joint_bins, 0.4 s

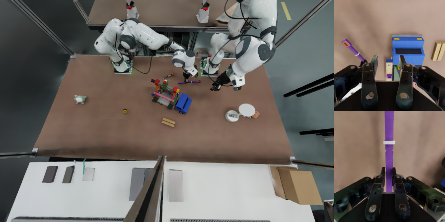R joints 66 49 9 -72 -9 126 -16, 235 210 101, 3 7 -100, 100 7 4, 14. L joints -28 -14 14 -122 -12 107 -77, 454 360 366, -9 -21 -97, 91 -41 1, 38. Camera 877 25 1053, -31 0 -95, -2 100 0

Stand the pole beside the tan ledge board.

114 95 133 90 134 144 120 0 122 136 131 140 103 130 122 113
